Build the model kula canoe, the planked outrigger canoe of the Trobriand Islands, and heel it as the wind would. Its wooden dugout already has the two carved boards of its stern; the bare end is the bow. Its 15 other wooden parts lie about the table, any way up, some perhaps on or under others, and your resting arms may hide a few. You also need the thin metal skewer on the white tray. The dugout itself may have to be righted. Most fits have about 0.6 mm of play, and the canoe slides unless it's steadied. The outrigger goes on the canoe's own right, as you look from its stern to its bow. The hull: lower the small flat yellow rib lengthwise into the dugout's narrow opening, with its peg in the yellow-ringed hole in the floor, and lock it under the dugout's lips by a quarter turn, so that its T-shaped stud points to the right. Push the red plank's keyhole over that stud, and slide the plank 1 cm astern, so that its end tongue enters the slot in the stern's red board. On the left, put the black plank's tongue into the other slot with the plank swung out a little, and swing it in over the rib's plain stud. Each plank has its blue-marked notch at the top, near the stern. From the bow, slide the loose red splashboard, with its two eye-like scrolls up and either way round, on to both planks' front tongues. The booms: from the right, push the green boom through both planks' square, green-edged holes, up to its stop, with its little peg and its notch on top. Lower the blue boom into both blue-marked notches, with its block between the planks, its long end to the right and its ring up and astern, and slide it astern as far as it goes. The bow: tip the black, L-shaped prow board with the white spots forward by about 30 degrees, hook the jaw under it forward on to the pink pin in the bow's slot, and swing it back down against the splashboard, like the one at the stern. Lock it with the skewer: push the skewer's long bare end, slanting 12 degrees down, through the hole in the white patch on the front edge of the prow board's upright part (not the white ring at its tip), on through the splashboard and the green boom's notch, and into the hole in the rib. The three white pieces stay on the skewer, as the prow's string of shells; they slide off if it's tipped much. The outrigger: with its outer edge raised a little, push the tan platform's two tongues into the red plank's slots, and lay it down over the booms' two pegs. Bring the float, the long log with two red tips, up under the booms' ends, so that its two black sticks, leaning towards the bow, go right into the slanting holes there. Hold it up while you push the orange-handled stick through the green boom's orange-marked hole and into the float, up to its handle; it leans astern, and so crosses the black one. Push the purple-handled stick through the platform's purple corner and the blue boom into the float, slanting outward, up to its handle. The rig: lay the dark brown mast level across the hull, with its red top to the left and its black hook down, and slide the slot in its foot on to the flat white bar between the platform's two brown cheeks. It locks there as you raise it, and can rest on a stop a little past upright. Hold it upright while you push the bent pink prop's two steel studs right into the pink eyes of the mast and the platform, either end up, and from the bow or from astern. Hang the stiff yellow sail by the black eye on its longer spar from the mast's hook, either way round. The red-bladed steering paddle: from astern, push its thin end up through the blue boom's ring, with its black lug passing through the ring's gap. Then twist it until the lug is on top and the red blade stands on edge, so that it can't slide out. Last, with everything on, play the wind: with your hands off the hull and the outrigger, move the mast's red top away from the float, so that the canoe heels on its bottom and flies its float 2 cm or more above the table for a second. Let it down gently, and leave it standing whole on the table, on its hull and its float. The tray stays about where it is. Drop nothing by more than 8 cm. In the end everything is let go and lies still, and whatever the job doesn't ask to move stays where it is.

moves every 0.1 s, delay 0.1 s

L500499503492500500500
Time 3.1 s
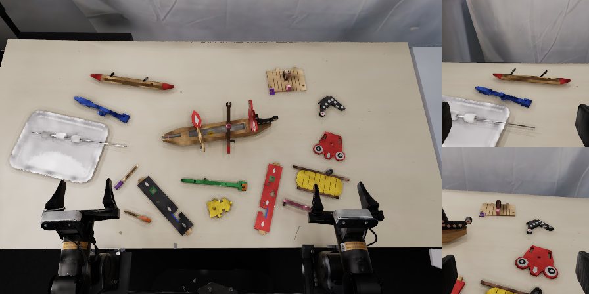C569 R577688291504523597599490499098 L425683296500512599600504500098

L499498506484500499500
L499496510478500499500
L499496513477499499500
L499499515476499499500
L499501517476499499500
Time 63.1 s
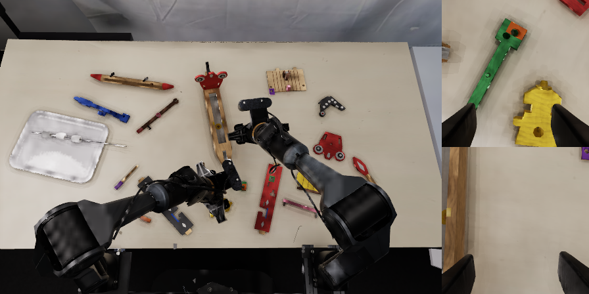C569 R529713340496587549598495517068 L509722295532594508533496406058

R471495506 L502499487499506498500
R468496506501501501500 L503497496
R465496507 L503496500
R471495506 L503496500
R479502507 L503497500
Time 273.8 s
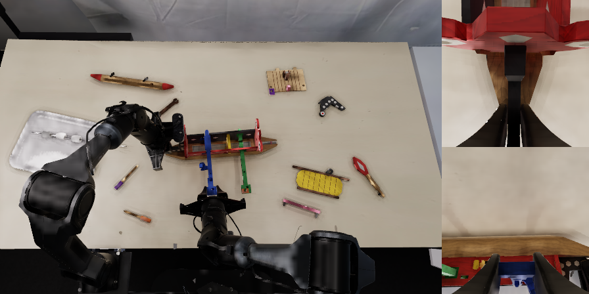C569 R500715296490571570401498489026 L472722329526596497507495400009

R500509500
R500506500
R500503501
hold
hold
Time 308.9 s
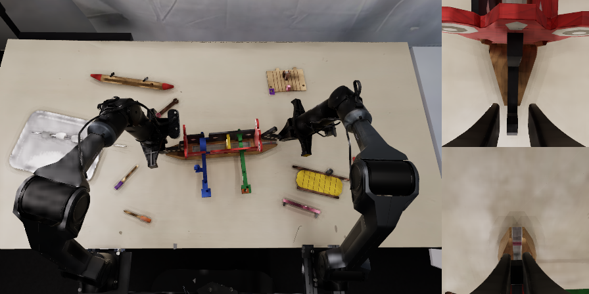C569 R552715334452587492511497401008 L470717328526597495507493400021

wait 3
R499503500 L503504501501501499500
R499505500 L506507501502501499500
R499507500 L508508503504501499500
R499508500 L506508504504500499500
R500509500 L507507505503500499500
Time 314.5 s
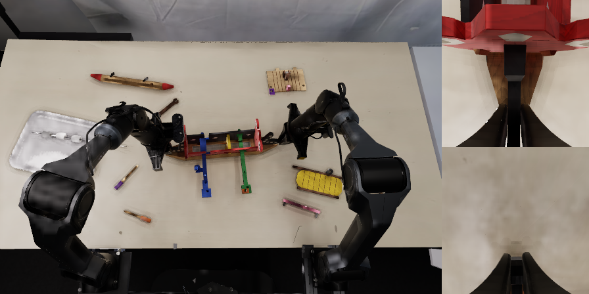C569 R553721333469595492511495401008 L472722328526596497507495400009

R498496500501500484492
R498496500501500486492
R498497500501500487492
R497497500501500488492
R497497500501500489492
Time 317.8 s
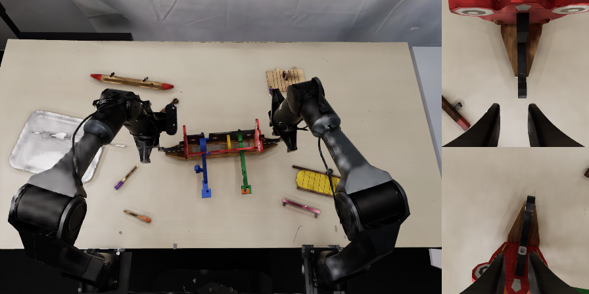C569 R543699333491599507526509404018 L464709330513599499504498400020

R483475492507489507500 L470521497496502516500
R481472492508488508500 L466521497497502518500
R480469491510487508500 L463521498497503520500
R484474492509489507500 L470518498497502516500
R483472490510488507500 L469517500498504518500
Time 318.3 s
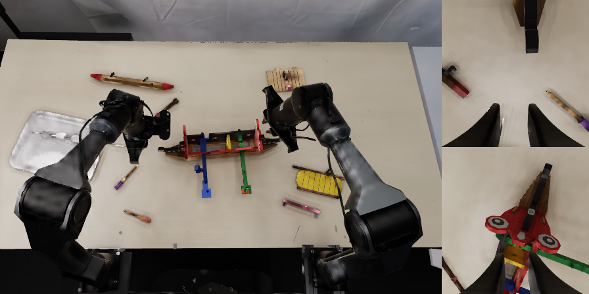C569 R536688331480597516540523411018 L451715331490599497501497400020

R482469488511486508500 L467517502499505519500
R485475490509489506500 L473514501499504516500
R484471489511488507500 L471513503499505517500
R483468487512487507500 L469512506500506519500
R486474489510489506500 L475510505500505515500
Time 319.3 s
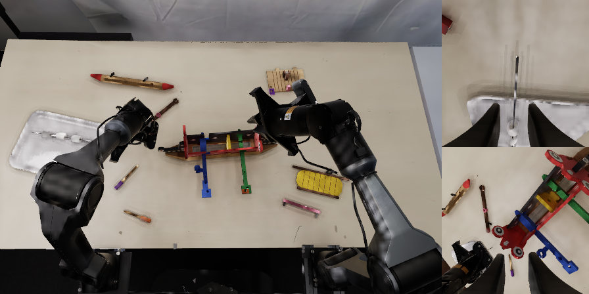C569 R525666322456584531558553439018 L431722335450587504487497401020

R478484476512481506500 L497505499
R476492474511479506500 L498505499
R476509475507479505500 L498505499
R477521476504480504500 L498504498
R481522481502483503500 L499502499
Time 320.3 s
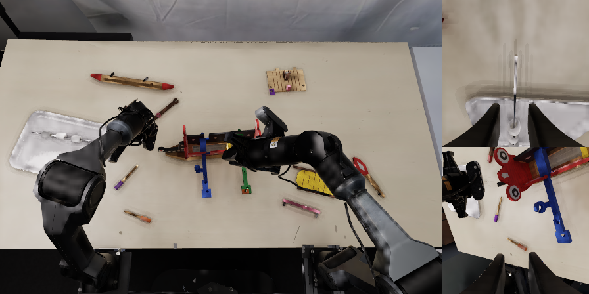C569 R510676304436575513572566479018 L430723335448585504486496401020

R493516489501493503500
R494518489501493502500
R494516490500494502500
R495513492500495502500
R496510494500496502500
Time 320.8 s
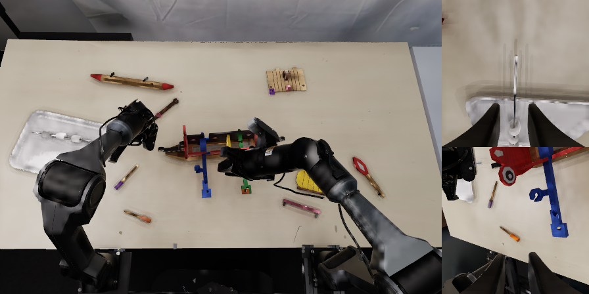C569 R508682300433574507573567486018 L430723335448585504486496401020

R496509495500497501500
R497509495500497501500
R497509495
R497509494500497501500
R497507496
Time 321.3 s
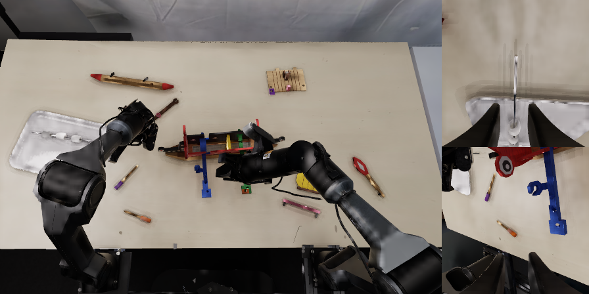C569 R507685297432573504572568490018 L430723335448585504486496401020

R498505498
R499503499
R500502499
R500502499
R500502499
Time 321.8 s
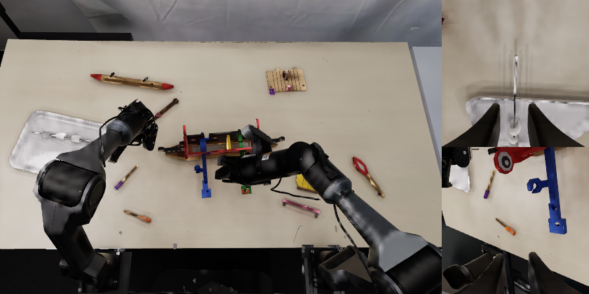C569 R507686297432573503572568491018 L430723335448585504486496401020

R500502500
hold
hold
hold
hold
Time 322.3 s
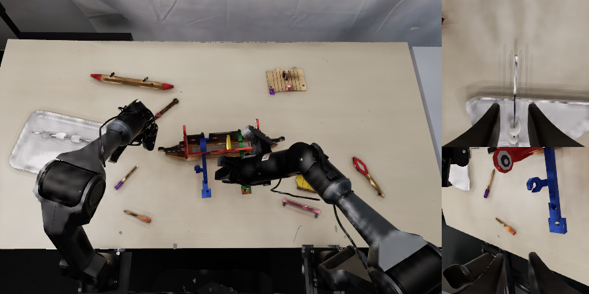C569 R507687297431572503572569491018 L430723335448585504486496401020

L493510500
L488519501
L489517501
L488517501
L488516502
L490514502
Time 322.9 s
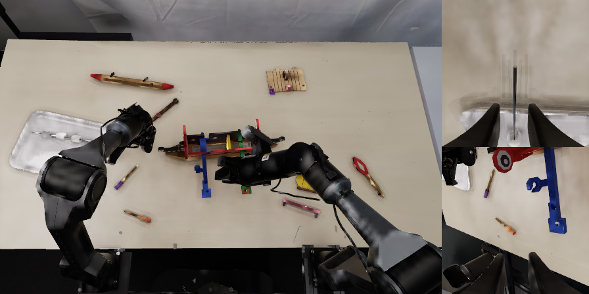C569 R507687297431573503572569491018 L427729335448585504485496401020

L491512501
L494507500
L496504499
L497502499
L497502499
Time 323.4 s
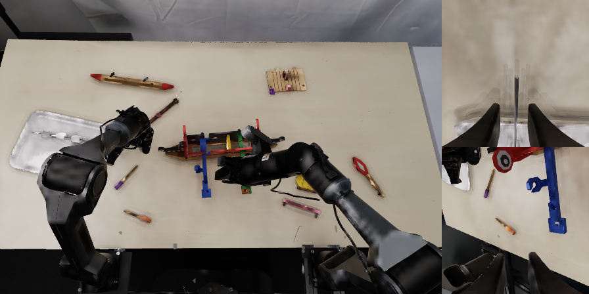C569 R507687297431573503572569491018 L425732336448585504485496401020

L497502499
L497501499
L498501499500500500480
L499501499500500500480
L500500500500500500493
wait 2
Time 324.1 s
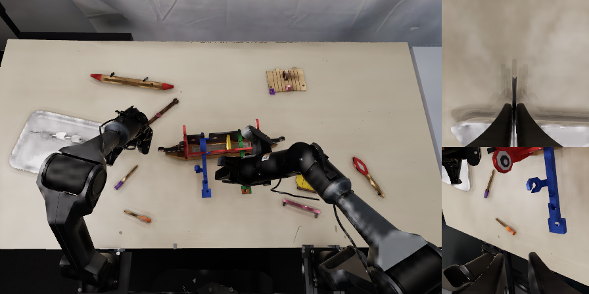C569 R507687297431573503572569491018 L424732336448585504485496401002

hold
L500488500
L500476500
L500478499
L500483500
L500491499
L500493500
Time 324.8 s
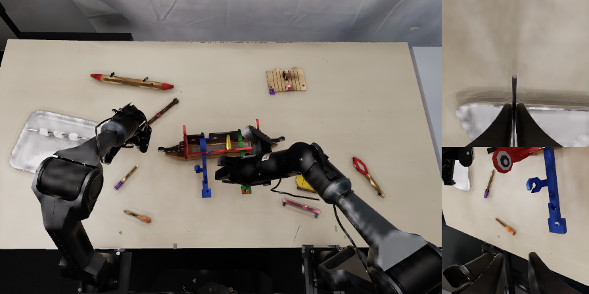C569 R507687297431573503572569491018 L424728336448585505485496401002

L500494500
L501494500
L501495500
L500496500
hold
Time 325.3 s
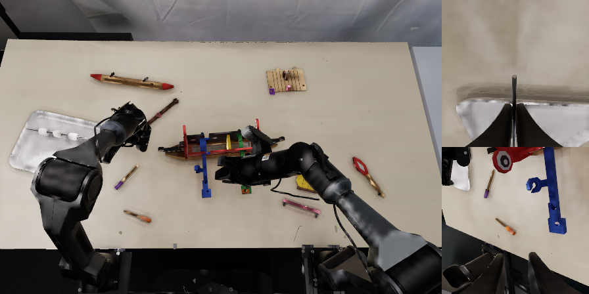C569 R507687297431573503572569491018 L424727336448585504485496401002

hold
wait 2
L516487503503507500499
L531474507506515500499
L543465506509520499499
L547463504509523499499
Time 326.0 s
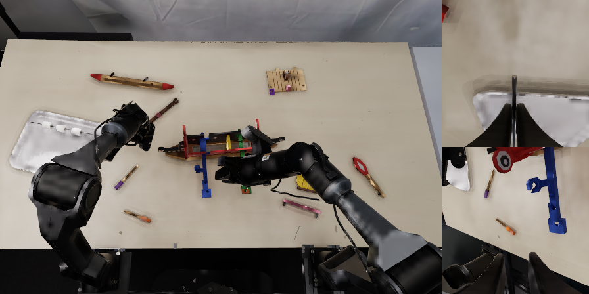C569 R507687297431573503572569491018 L430721337450586512478501402002

L546463501509524498499
L546464499509524498499
L548465496510524497499
L549466494510524496499
L549467489510524495499
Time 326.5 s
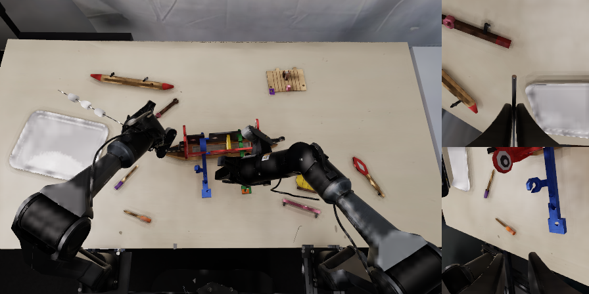C569 R507687297431573503572569491018 L450704336461584537450515414002

L550467485510524495499
L546473482508522495499
L541478481507521496499
L535484482505518496499
L534488479504518497499
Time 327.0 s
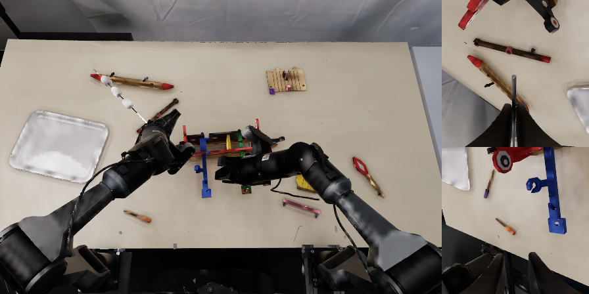C569 R507687297431573503572569491018 L468690329480581555430528434002

L535490476503519497499
L533493476502518497499
L532498473501518498499
L532502469501519499499
L527504471500517499499
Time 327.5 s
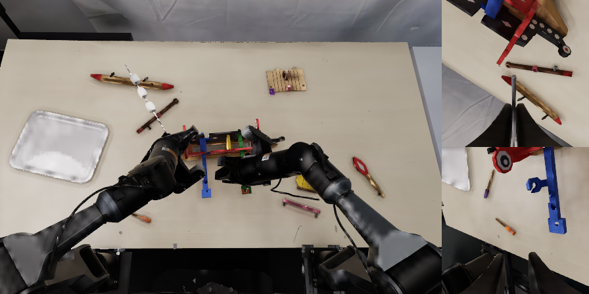C569 R507687297431573503572569491018 L480686319496580561418532453002

L526507469500518500499
L526509467500520501499
L522509472500518502499
L521511470500519502499
L521512466500520503499
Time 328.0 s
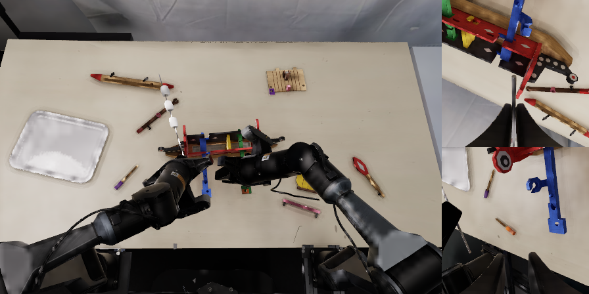C569 R507687297431573503572569491018 L488688306508580560408529474002

L518511472500516502499
L515510475500515502499
L514509475500515502499
L513509475500515502499
L512509477500514502499
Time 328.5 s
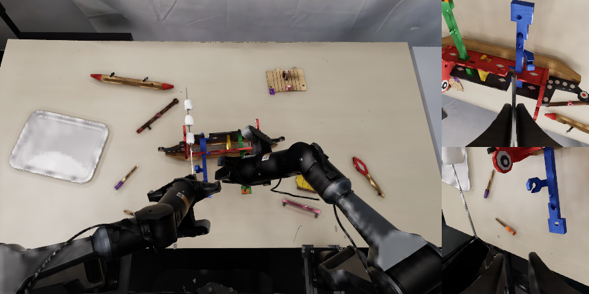C569 R507687297431573503572569491018 L493691295517581557403525493002

L510509478500513502499
L510509478500513502499
L508507484500510501499
L507506486500509500499
L506506486500509500499
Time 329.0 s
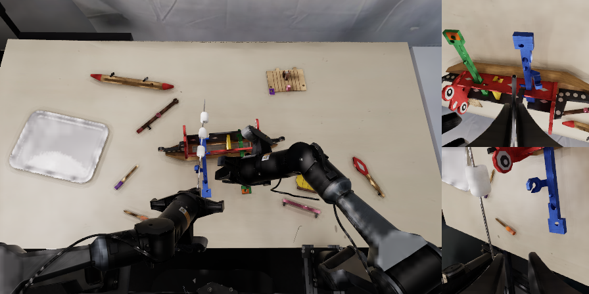C569 R507687297431573503572569491018 L495693287522581554402521507002

L506506485500509500499
L506505489500507500499
L506505490500506500499
L506505489500506500499
L505506488500507500499
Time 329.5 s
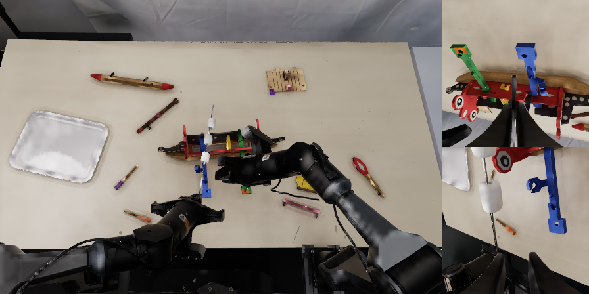C569 R507687297431573503572569491018 L496694283524581553403520515002

L505505488500507500499
L505505490501507500499
L505504493500505500499
L504503495500504500499
L504502497500503499499
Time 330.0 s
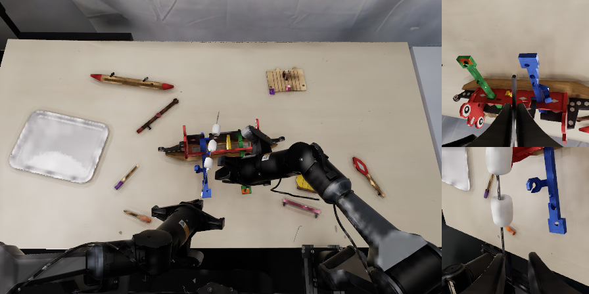C569 R507687297431573503572569491018 L496695280526582552404518520002

L504502497
L504502497
L504503497
L503503498
L502502498
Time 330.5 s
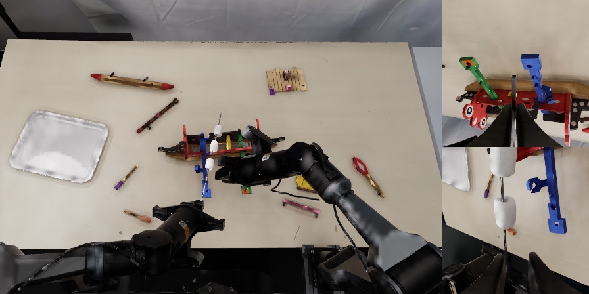C569 R507687297431573503572569491018 L497696280528581551404519521002

hold
hold
hold
hold
R492503502500501501500
R487506503499501502500
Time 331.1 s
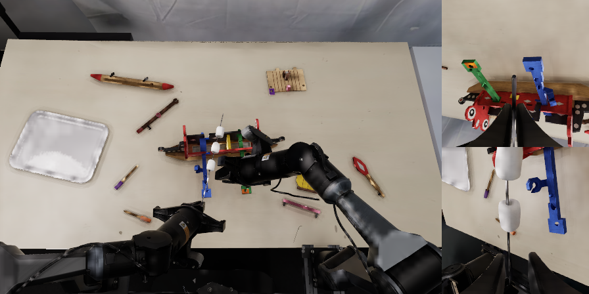C569 R507687297431572503572569491018 L497696279528581551404520522002

R484507503
R487505501
R489504500
R490503500
R490503500
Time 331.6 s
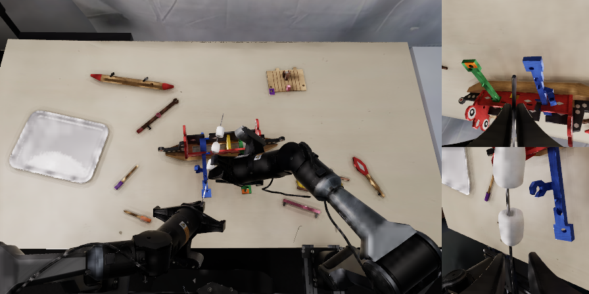C569 R502690298430572503571569489018 L497696279528581551404519522002

R490504500
R492502500
R492502500
R492502500
R493501499
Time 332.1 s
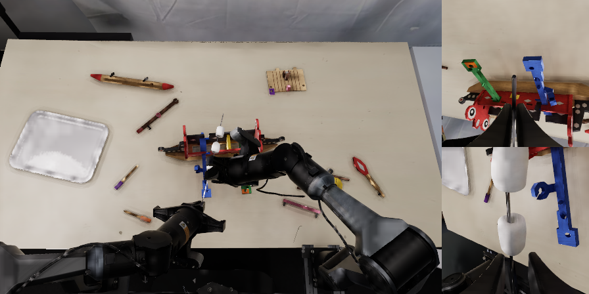C569 R500692298430572503571569489018 L497696279528581551404519522002

R495499499
R497498499
R497498499
R497498499
R498498500
R498498500501500501481
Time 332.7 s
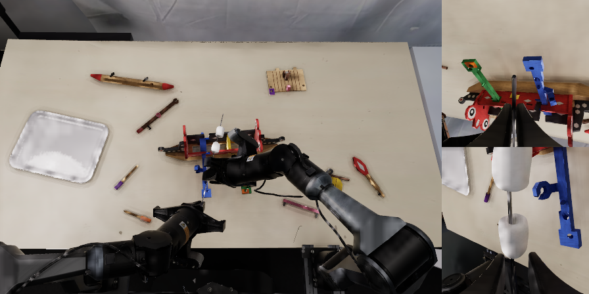C569 R499693298430572503571570489018 L497696279528581551404520522002

R499498501501500501481
R499499501500500501495
hold
hold
hold
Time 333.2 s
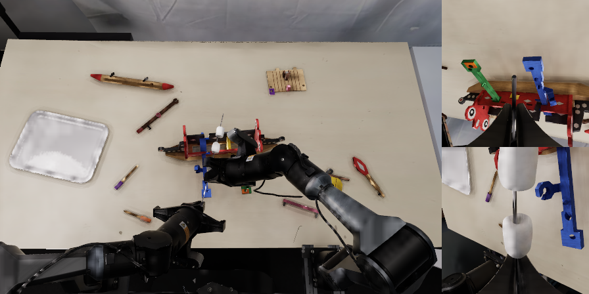C569 R498692298430571503571570490001 L497696279528581551404519522002

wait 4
L500499500500500500514
L500500500500500500514
L500500500500500500509
hold
hold
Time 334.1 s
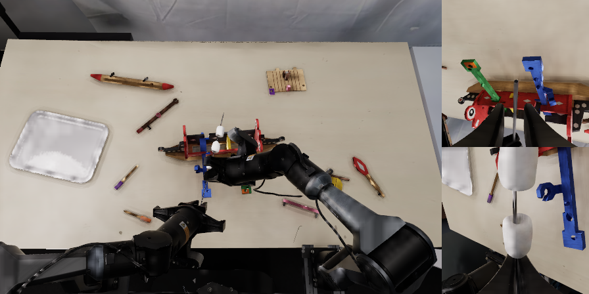C569 R498692298429571504570571489001 L497696279528581551404519522014

hold
L494486491
L488472482
L488475485
L491486492
L495496498
L497498499
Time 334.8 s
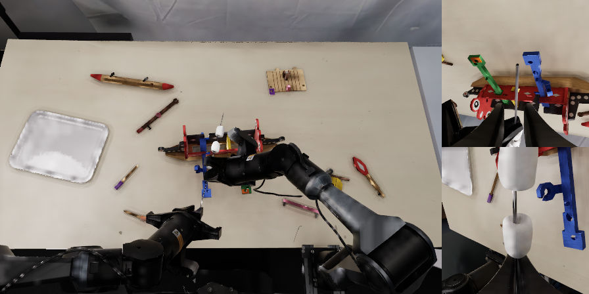C569 R498692298429571504570571489001 L495690275529581551405519523014

L498498499
L498498499
L499498499
L499498499
hold
hold
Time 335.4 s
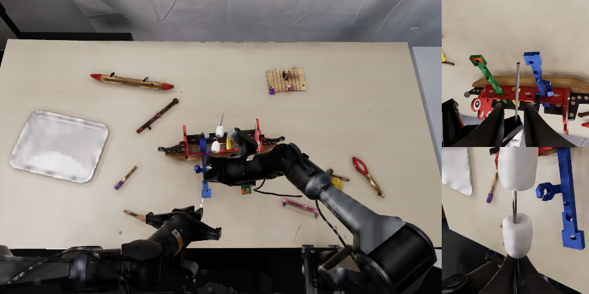C569 R498692298429571504570570489001 L495689275529581551405520522014

hold
hold
R511500510500508498499
R522501520500515496499
R531500528500521495499
R534497531501524496499
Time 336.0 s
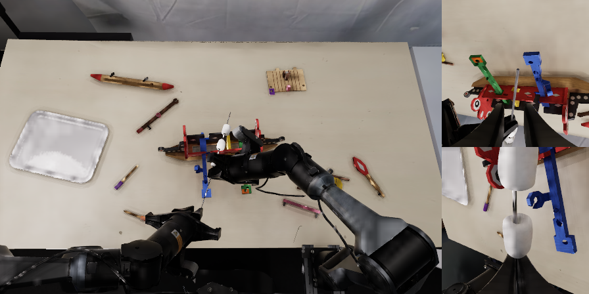C569 R502693301432573509571568482001 L495689275529581551405520522014

R535494530501524497499 L501504500496496500500
R535492530502524498499 L502507500492491500500
R534489529503524500499 L503510501489488500505
R534487529504524501499 L502513501487486500505
R534483529505524502499 L502514501487485500505
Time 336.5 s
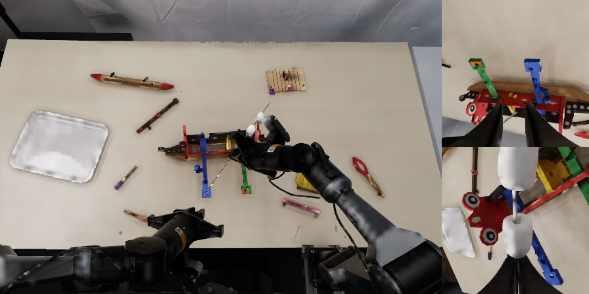C569 R515691313442575531564566460001 L496690274526585546403522514017

R534481529506524503499 L503514501487484499500
R524485519505517502499 L502511501491489500500
R523484518506515503499 L503510501491489499500
R526480520508516503499 L504510501490488499500
R522482517507514503499 L503509502492489499500
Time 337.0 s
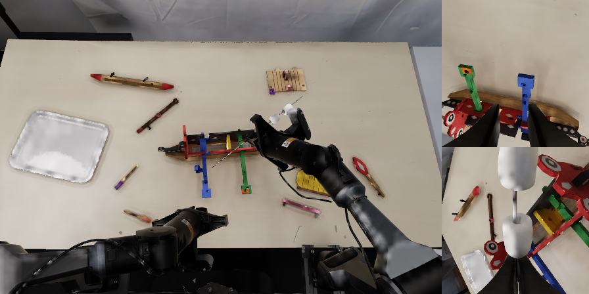C569 R526685323451571550549570448001 L497693274520590537403524495020

R524479518509514503499 L503509502491489500506
R527475519510515503499 L504510502490488500506
R524478516509513503499 L503508502492489500500
R526475517510514503499 L504509501492489499500
R529472518512514503499 L504509502491488499500
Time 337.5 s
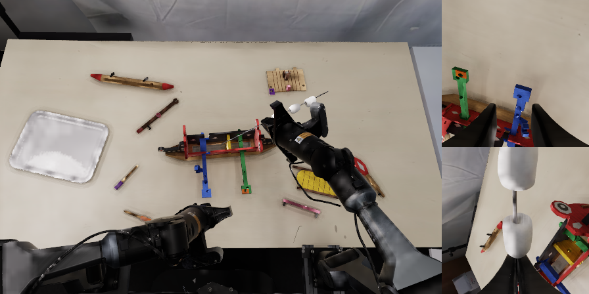C569 R535678330459564565536577447001 L499695275517594529405524480025

R526475515511512502499 L504508502491489499500
R529476515512513502499 L505508502491488499505
R533477516513514502499 L505509502490487499505
R530480514511513501499 L504508502492488499500
R534486514510513500499 L505508503492489499500
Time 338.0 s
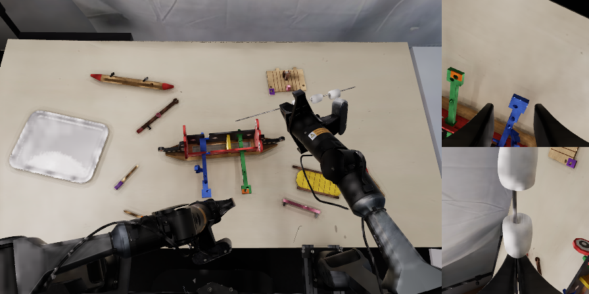C569 R546671337471553580524584452001 L502697275516596521409523465030

R538492514510515500499 L506508503491488499500
R537495513509514499499 L505508503491489499500
R535506511507512499499 L505508503491488499506
R533516510504511498499 L506507503491488499506
R534526510502510498499 L506507504491488499500
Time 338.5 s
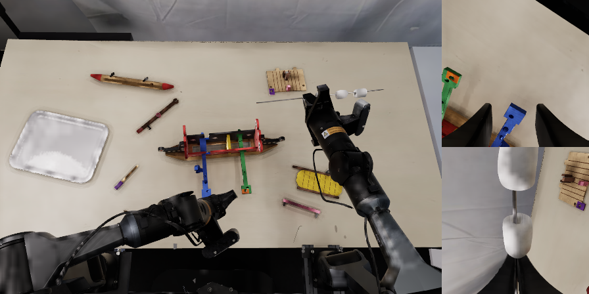C569 R559670342487545588516589457001 L504699276516598513415520451034

R523519507501507498499 L504506503493491499500
R520520504501505499499 L505506504493490499500
R520525503500503498499 L507507504491488499500
R523533502500503498499 L508507506490486498500
R515523501 L505506504492489499500
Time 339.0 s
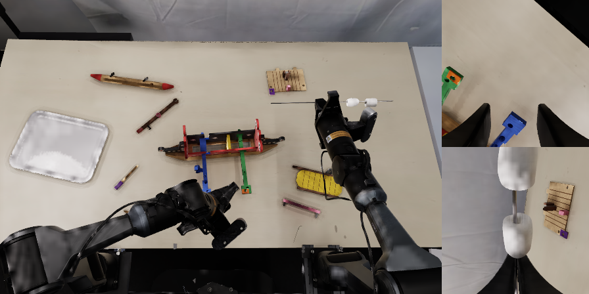C569 R570681344497546589513588454001 L507700278518598505423517439035

R510524497499499498499 L506506505492489499506
R508529495498497498499 L507506505491488498506
R508538492497495498499 L509507507490486498500
R504527494498496499499 L506506505492489498500
R498525490498493499499 L507505506492489498500
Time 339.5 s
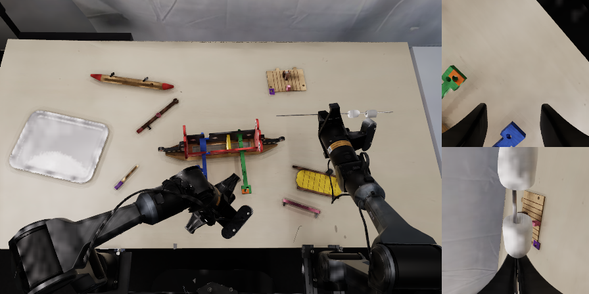C569 R575695342496551586516585451001 L510701280520598497432512427040

R495527487497490499499 L508505508491488498500
R493534483495488498499 L510505509490486497500
R493524487496491499499 L512506512488483496507
R495511493499495500499 L514506514486481496507
R498502498 L515506517484479495506
